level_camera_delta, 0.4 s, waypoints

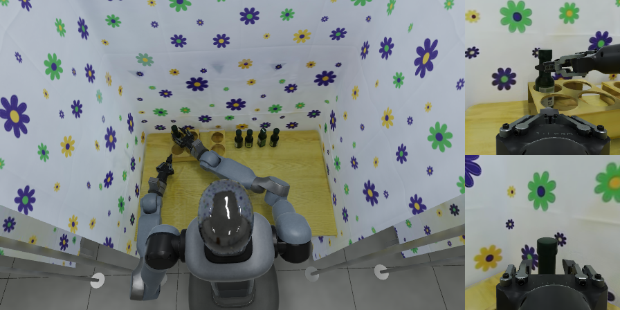R -322 1268 792, -67 21 71, 73 0 69, 48. L -341 1314 671, 18 21 96, 98 0 -18, 0. Camera 1382, -1 89 45, 100 1 0

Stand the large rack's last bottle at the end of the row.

R497502501500500500452 L501512497497500500500
